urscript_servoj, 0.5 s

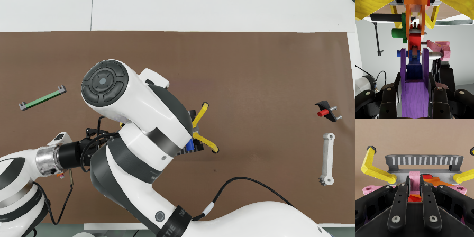R joints 34 36 12 -65 -9 99 35, 529 81 170, -2 -4 -100, 20 -98 3, 18. L joints -9 -5 5 -150 -97 99 -34, 447 169 195, 20 -98 -6, 98 21 0, 38. Camera 462 0 748, 11 0 -99, 0 -100 0
servoj([0.5941, 0.6354, 0.2126, -1.1416, -0.1511, 1.7236, 0.6189]) # right
rq_move(202) # right
servoj([-0.1552, -0.0917, 0.0903, -2.6143, -1.6955, 1.7350, -0.6008]) # left
rq_move(145) # left

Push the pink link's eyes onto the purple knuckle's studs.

servoj([0.5803, 0.5703, 0.2307, -1.2496, -0.1250, 1.7623, 0.6324]) # right
rq_move(254) # right
servoj([-0.1539, -0.0883, 0.0912, -2.6103, -1.6949, 1.7341, -0.5965]) # left
rq_move(254) # left
